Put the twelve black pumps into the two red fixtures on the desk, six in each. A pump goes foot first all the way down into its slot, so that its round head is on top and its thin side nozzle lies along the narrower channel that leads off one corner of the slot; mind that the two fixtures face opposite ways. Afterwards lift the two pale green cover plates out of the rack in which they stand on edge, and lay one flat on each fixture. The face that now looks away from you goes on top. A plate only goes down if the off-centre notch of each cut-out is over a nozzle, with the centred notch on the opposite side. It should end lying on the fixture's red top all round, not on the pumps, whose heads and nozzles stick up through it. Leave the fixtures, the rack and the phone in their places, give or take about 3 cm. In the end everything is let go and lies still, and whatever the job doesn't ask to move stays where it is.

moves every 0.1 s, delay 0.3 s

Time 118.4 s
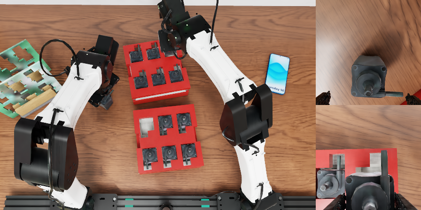C571 R510693371492586551599502513042 L454699326477596518559499581062

R500493500
R500497501502500498490 L499507498501500500513
R500502501502500496490 L497514495501500500513
R500506501501500496490 L496520494500500500506
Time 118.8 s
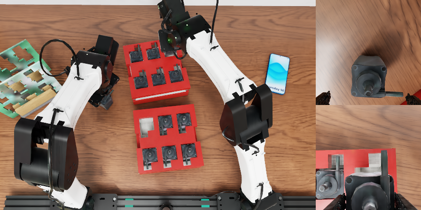C571 R510693371492586551599502512042 L454699326477596518559499581062

R500508501 L497522496
R500508501 L499516498
R500511502 L499516498
R500514502498499499490 L500517498
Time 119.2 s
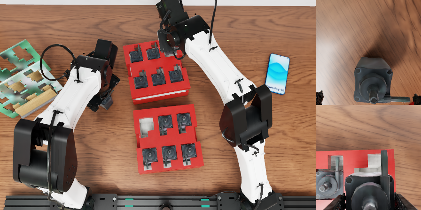C571 R510692371494585553599499512042 L453703325477595519558498581075

R500515501 L499518498
R500515501 L500518499497501501500
R500515501 L501519501497501501500
R500515501 L501521502496501501500
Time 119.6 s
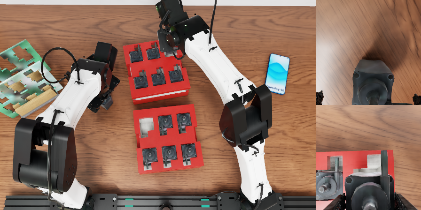C571 R510692371495585553599499512042 L453704325477595521558496581075

R500515501 L502522502496501501500
R500515501 L502519501497501501500
R500515501 L501515501
R500515500497499498490 L501513499497501501500
